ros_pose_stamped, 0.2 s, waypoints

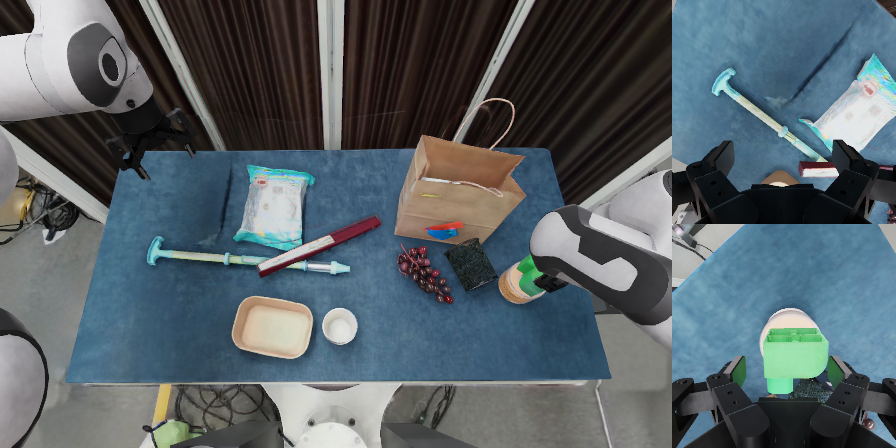R 409 -442 148, 2 0 -100, -79 62 -2, 74. L 573 315 258, -19 -7 -98, 60 -80 -5, 85. Camera 175 -19 872, 41 1 -91, 2 -100 -1
right_pose: {position: {x: 0.4093, y: -0.4418, z: 0.1483}, orientation: {x: -0.436, y: 0.900, z: -0.003, w: 0.011}}
right_gripper: {position: 0.0739}
left_pose: {position: {x: 0.5731, y: 0.3152, z: 0.2576}, orientation: {x: 0.944, y: 0.316, z: -0.100, w: 0.005}}
left_gripper: {position: 0.0850}

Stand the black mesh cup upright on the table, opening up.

right_pose: {position: {x: 0.3985, y: -0.4392, z: 0.1534}, orientation: {x: -0.434, y: 0.901, z: 0.001, w: 0.000}}
right_gripper: {position: 0.0738}
left_pose: {position: {x: 0.5732, y: 0.3152, z: 0.2575}, orientation: {x: 0.944, y: 0.315, z: -0.099, w: 0.005}}
